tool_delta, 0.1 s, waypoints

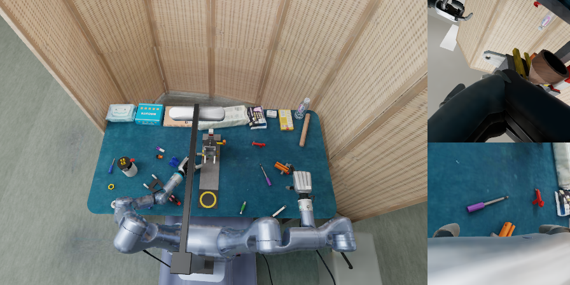R 376 1128 390, -38 80 47, 4 -49 87, 96, tips -13 75 142, -19 157 146, -29 85 92, -45 83 82, -60 78 70. L -68 1219 517, 89 -41 22, 0 47 88, 89, tips 0 73 135, 12 150 145, 19 65 66, 34 65 59, 50 71 53. Camera 1322, 0 89 46, 100 0 0

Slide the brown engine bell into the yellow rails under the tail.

L507499514500500500506t500500500i500500500
